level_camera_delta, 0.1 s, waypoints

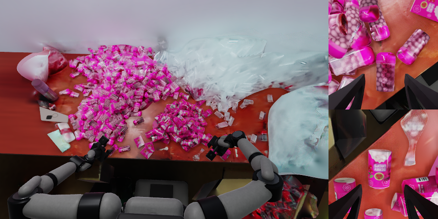R 294 1063 249, -11 99 -13, -74 0 67, 55. L -351 1058 259, 35 81 46, 79 0 -61, 51. Camera 1138, -1 90 44, 100 1 0

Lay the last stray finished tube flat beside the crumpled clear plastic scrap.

R503490499499500500501 L500500500499500501501
